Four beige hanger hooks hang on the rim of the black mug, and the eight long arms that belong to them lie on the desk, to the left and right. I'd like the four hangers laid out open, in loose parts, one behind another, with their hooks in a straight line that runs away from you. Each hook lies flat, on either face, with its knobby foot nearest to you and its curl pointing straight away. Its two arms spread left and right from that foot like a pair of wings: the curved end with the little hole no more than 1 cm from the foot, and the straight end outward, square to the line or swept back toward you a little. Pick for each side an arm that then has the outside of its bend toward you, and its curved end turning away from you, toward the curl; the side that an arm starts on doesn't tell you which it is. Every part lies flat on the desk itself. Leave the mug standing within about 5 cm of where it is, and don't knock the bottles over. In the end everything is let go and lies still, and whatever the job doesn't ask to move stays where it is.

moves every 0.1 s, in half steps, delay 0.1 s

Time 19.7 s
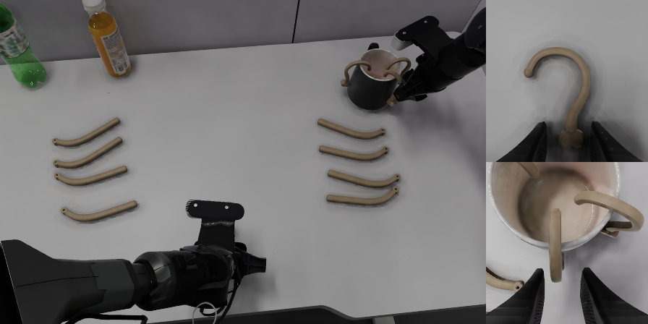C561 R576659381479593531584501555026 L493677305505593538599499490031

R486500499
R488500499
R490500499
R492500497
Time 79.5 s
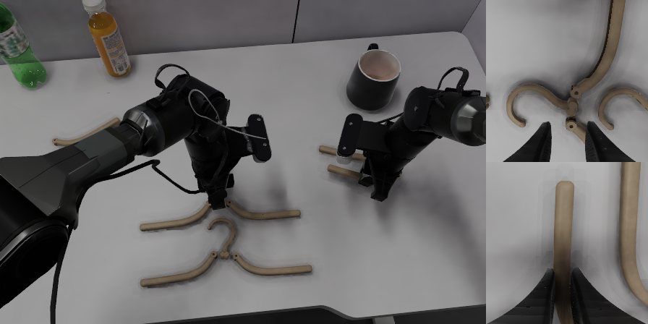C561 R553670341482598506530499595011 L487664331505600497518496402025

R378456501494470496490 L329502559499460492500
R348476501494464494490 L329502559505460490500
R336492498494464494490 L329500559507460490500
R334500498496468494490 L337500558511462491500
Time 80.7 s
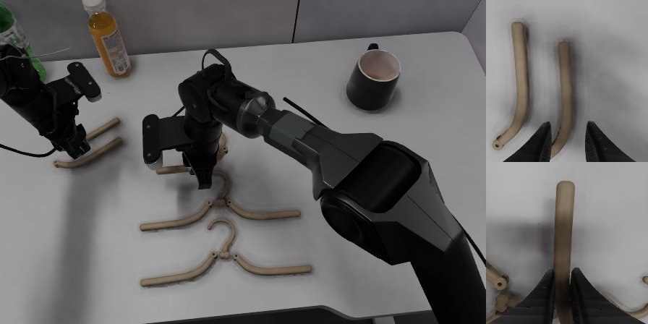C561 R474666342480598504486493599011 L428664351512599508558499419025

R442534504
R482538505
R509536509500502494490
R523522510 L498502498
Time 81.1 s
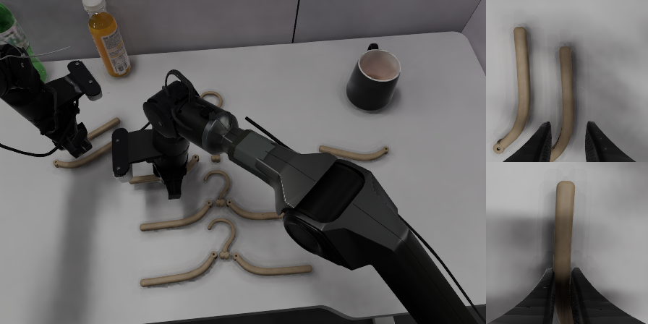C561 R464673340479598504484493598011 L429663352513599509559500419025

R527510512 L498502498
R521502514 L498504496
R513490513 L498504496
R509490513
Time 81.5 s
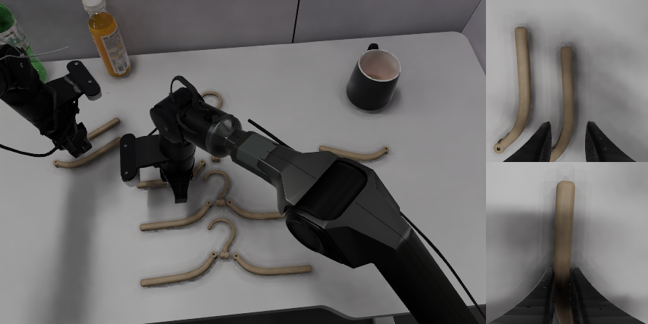C561 R467677340481598503485494599011 L428664352513599509559499419025

R507490511
R507490511
R507490511
R507492509
R504492506
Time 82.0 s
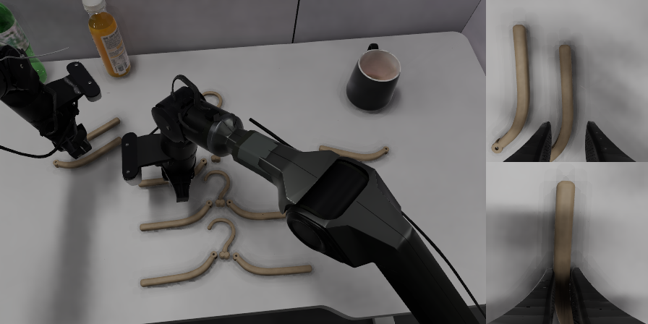C561 R467676341481598504485493599011 L428664352513599509559499419025

R500492504
R498492502
R496494500
R496496500
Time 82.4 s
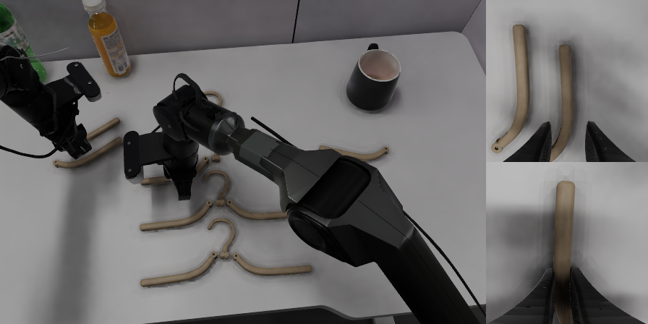C561 R468676342482598504485493599011 L428664352513599509559499419025

hold
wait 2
R502500502 L500520502
R504500504 L500542502
R506500506 L500558502
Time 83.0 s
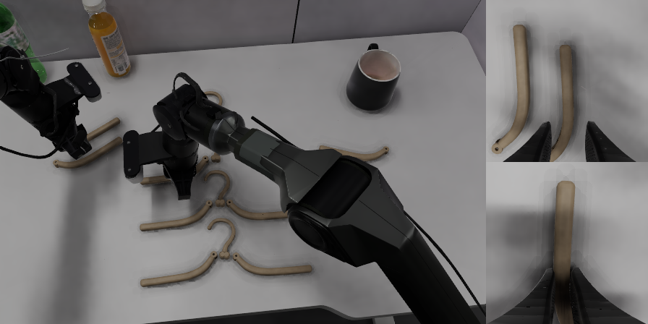C561 R468676342481598505485492599011 L428665352513599509559500419025

R507500509 L502564500498498500500
R508500507 L502558502
R506500504 L504552502
L504534502
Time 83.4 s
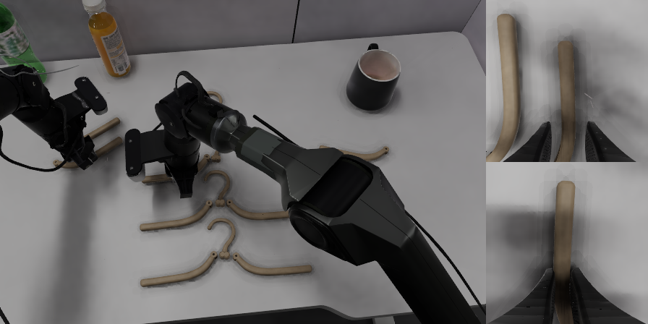C561 R469676343481598505485492598011 L428673352513599509559499420025

L504518500
L502508500
L502504500
L502504498
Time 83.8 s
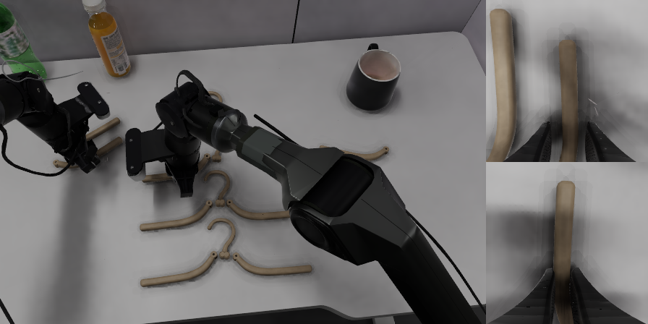C561 R469675343481598505485492598011 L428677352513599509560499420025

L504504498
L502504498
hold
hold
hold
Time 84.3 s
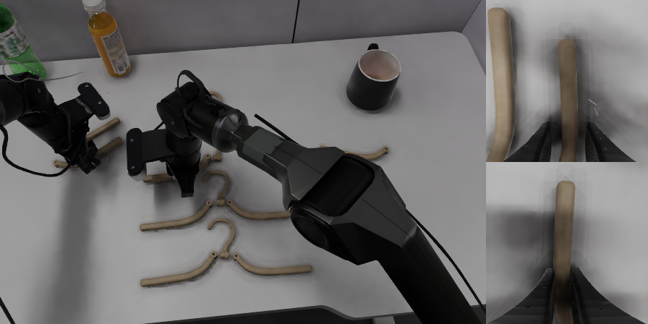C561 R469676343481598505485492599011 L428677352513599509560499420025

hold
R500500500500500500516
R500500500500500500516
R500500500500500500513
hold
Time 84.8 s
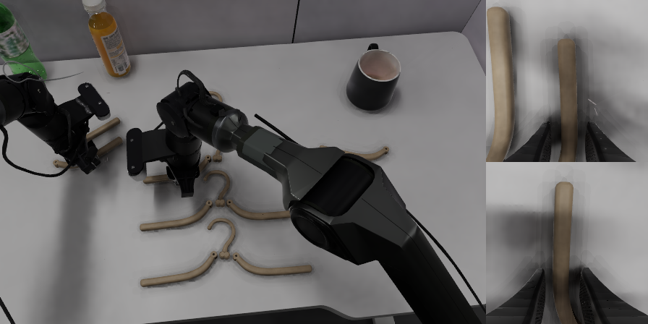C561 R469676343481598505485492599025 L428678352513599508560499420025

hold
hold
hold
L500500500500500500474
L500500500500500500474
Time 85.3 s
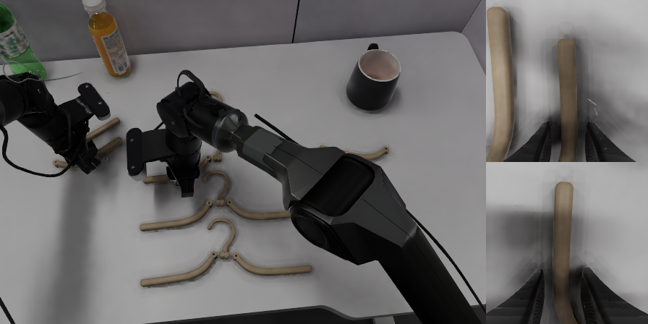C561 R469676343481598505485492599026 L428678352513599508560499420018

L500500500500500500488
L500500500500500500489
L500500500500500500489
L500500500500500500489
R500474500
R500448498502500502500
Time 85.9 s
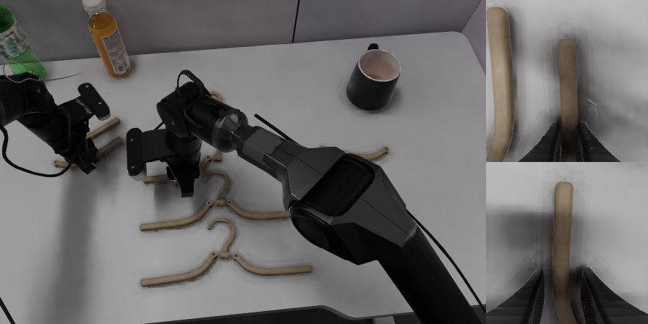C561 R469676343481598505485492599026 L428678352513599508560499420011

R524430500498500502500 L500472500
R548422504496502500500 L500446500
R602448508488506499500 L526428498500506500490
R642476509482508499500 L550416498500512500490
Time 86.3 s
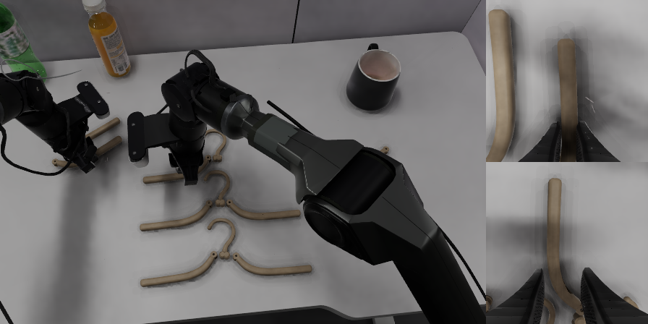C561 R471666344479598507485490598026 L428676352513599508560499420011

R668498511480512500500 L603434494498526502490
R671504517483516507500 L643456491498536504490
R669504519489520511500 L671476487498542506490
R667502519493522514500 L680490483500542506490
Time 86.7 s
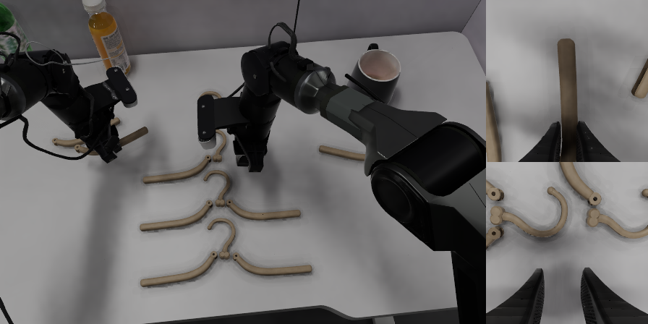C561 R498663346481598498492501600026 L442666352515599507550499413011

R667502521497526516500 L678498481502540506490
R667500521501530516500 L676498483504538504490
R659500520505532514500 L676496485508536503490
R651500519507532515500 L678496485510534501490
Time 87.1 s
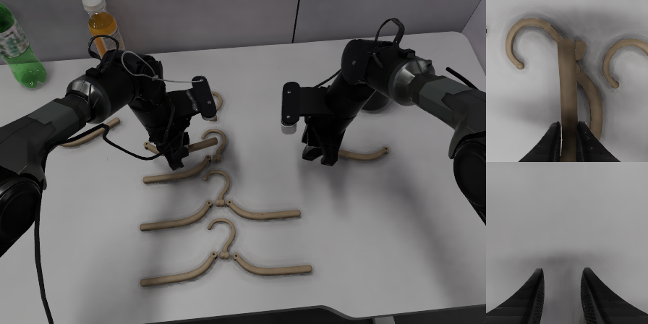C561 R528663350473596498506503600026 L473666350515599504528500404011

R619500515507526511500 L667500487512530499490
R593500511507520509500 L657506488512526499490
R550500506506512506500 L615520491508518501490
R516500501502504504500 L577532492504512502490
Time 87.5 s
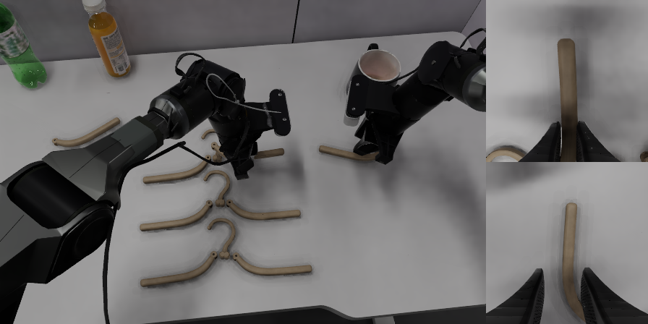C561 R553662353468594508524499597026 L505668347518598508507507400011

L526538496500504506490
R492500499 L496538500497500508490
R492500499 L478524502500498506490
R492500499 L472510504
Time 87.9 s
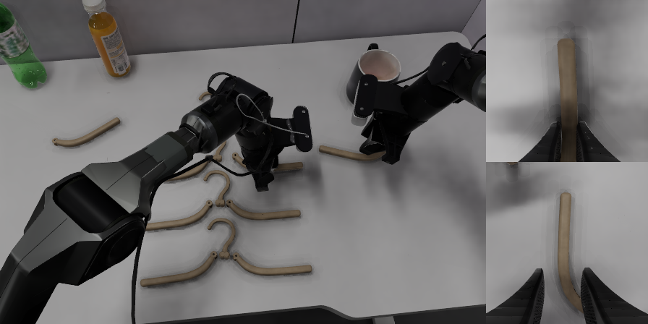C561 R554662354468594510525498597026 L511676345517598506503506400011

R494502500 L477500506
R496500500 L483492509
R496502502 L487492509
L487492509
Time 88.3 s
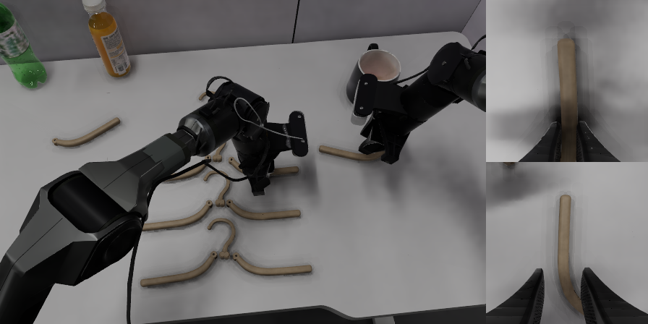C561 R554662354467594510525499597026 L510678345516598506504505400011

L489492509
L489492509
L489494507
L494494504
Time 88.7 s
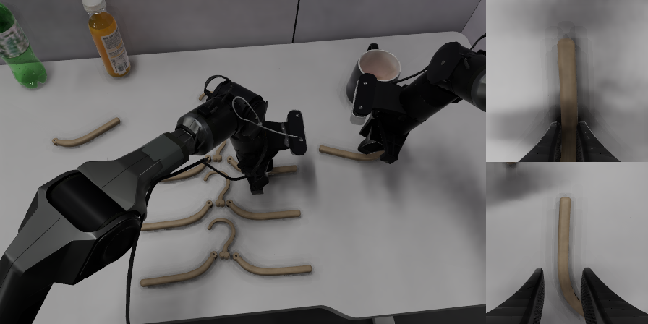C561 R554662354467594510525498597026 L509677345516599506504505400011

L500494502
L502494500
L504494500
L504494500
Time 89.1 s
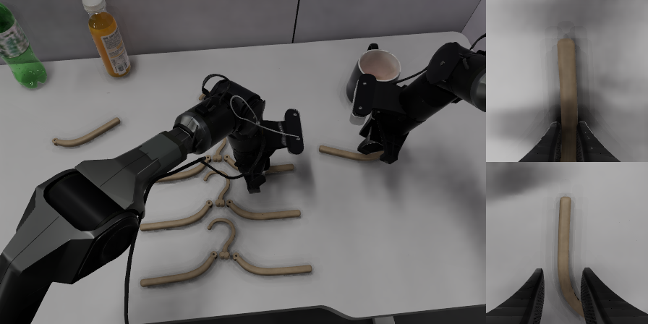C561 R553662354467594510525499597026 L508677346515599507504506400011

hold
hold
hold
hold
hold
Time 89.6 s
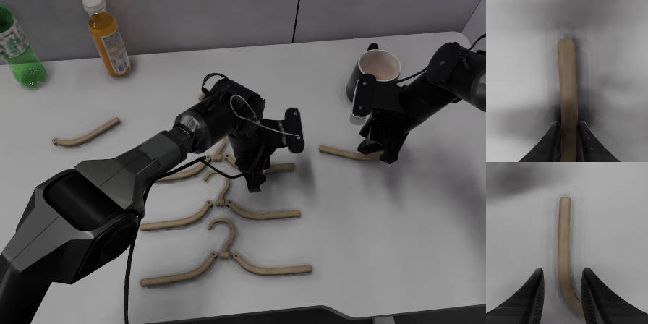C561 R553662354467594510525499597026 L508677346516599507504506400011

hold
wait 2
R500520500 L500502498500500500515
R498542502500502500500 L500502498500500500515
R496558500 L500502498500500500512
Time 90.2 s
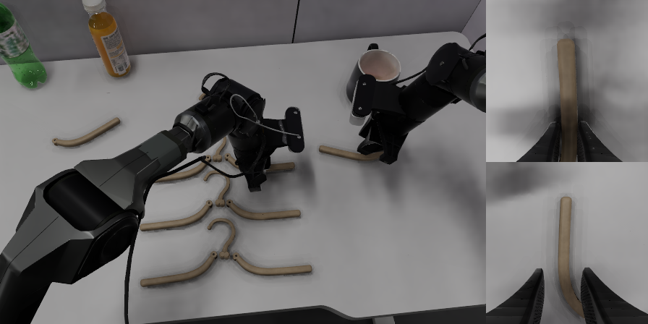C561 R553663354467594509525499597026 L508677346516598507504507400018

R496564498500504500500
R494558498 L498504498
R494552498 L498502498
R496534498 L498504498
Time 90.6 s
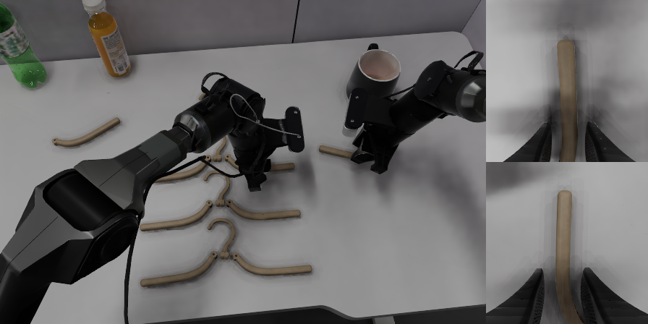C561 R552672354467594510527499596026 L508676346516598507504507400025

R498520494
R500508494
R500504494
R501504492
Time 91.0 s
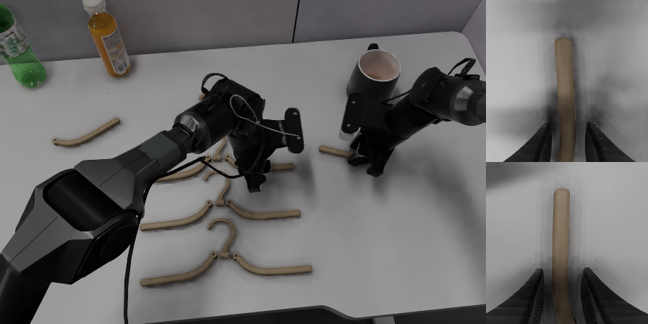C561 R552675355467594511527498596026 L508677346515599507504506400025

R501504492
R501504492
R500502496
hold
hold
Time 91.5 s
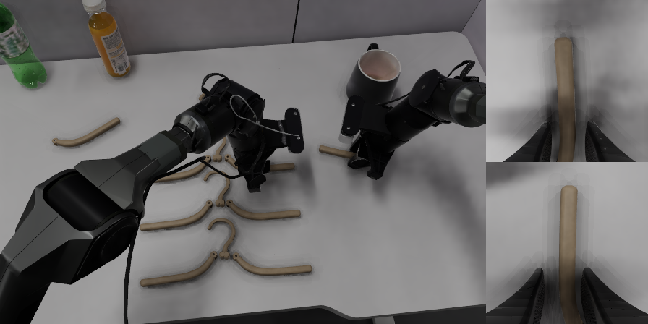C561 R552676354467594510527499596026 L508677346515599507504506400025

hold
R500498500500500500474 L500474500
R500500500500500500474 L500448500
R500500500500500500488 L476430504500496498500
R500500502500500500490 L451422508498492498500
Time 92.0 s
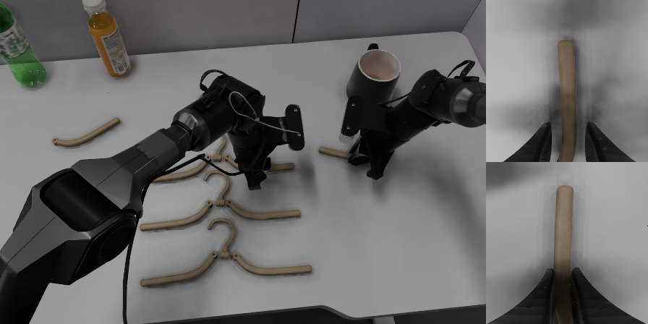C561 R552676354467594510527499596011 L508673346516598507504507400025

R500474500500500500490 L400444519494484500500
R500450500500500502490 L356472527486476501500
R478430502500496500490 L329496531484470501500
R459420507500490498490 L321504533484468499500
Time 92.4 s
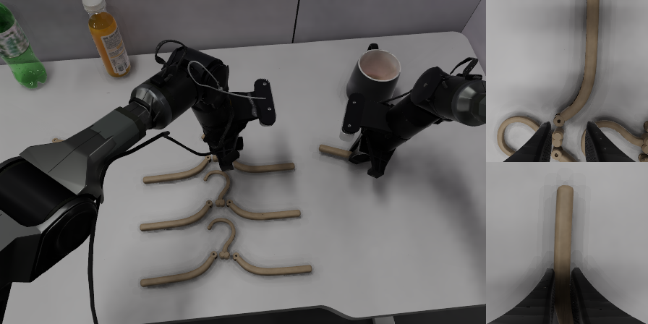C561 R551673354466593510527499596011 L492664350516599507513505401025

R413438513500478496490 L323504531488466495500
R377458515498470494490 L327500533493466491500
R348478517501468492490 L329498537499464490500
R336496516499468490490 L331498539503464490500
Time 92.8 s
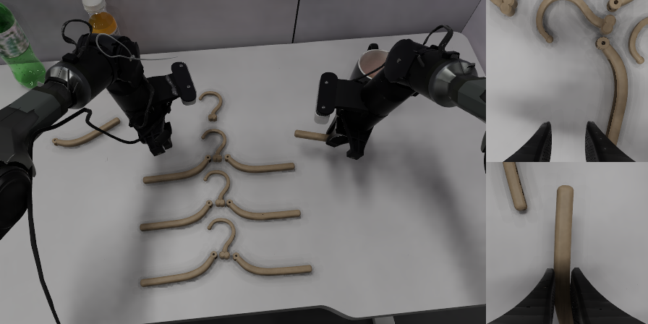C561 R536663357466594508514497599011 L461664355516599503532498405025

R336504518503472490490 L339498538507464490500
R336502520507474492490 L347498537507466490500
R338500522510478495490 L375498531509472493500
R338498522514480497490 L402498525507478492500
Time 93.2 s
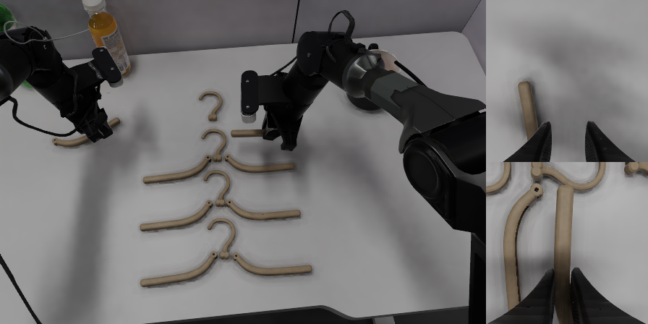C561 R506664360468595504496494600011 L434664361518598509551498414025

R338500522518486499490 L449500516504488494500
R340500522522488502490 L483500509502494496500
R356504521522494506490 L501500508
R374510521523496510490 L506500506
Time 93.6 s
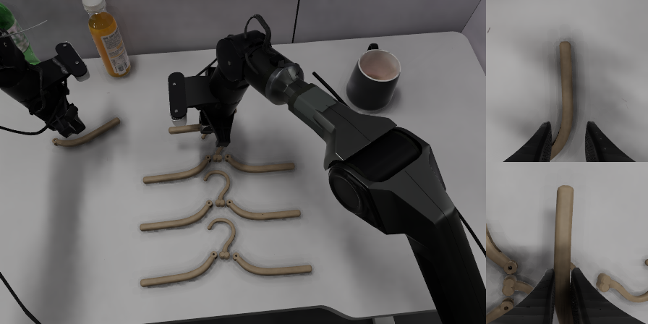C561 R478664363466593511486483598011 L424664363519597512557499418025

R412524517517500507490 L506500506
R441534518516502507490 L506500506
R479538516508504503490 L506502506
R503538518506504500490 L504502506
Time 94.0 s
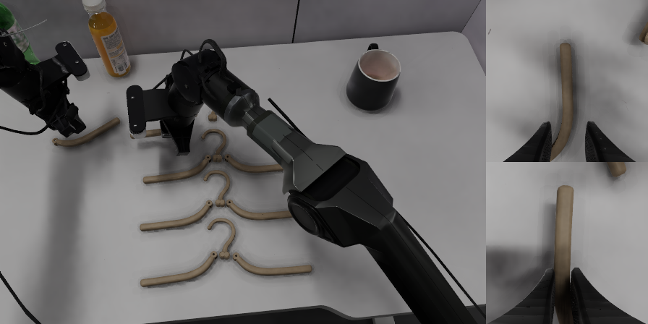C561 R462670363461591517484475595011 L424663363519597512557499418025

R515524519 L502502504
R521514518
R523496520
R523492520
